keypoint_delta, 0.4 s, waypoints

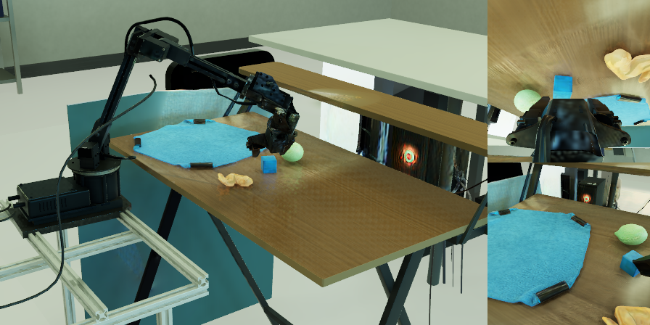R 51 471 1311, -15 78 61, -96 3 -27, 46. Camera 528, 0 35 93, 100 0 0

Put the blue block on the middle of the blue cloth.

R505512499510486513498482522
